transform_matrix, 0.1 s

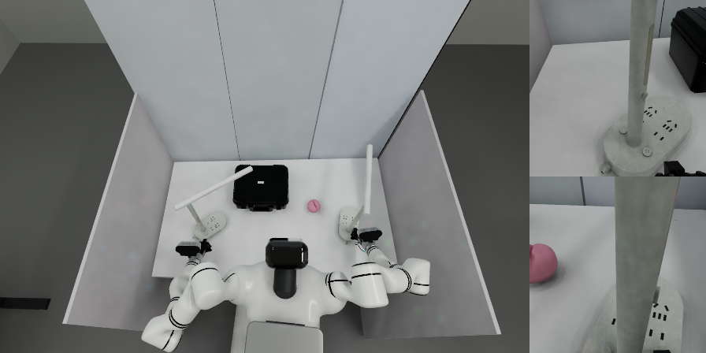R 340 -382 42, 71 9 -70, 14 -99 0, 0. L 269 350 91, 75 -5 -66, -6 -100 0, 0. Camera -150 47 1473, 49 1 -87, 0 -100 -1
right matrix: 0.694 0.137 0.707 0.340 0.099 -0.991 0.094 -0.382 0.713 0.005 -0.701 0.042; gripper: 0.000
left matrix: 0.664 -0.056 0.746 0.269 -0.034 -0.998 -0.045 0.350 0.747 0.005 -0.664 0.091; gripper: 0.000

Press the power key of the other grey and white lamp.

right matrix: 0.699 0.142 0.701 0.338 0.102 -0.990 0.098 -0.380 0.708 0.002 -0.706 0.040
left matrix: 0.661 -0.056 0.749 0.271 -0.033 -0.998 -0.046 0.350 0.750 0.005 -0.661 0.092
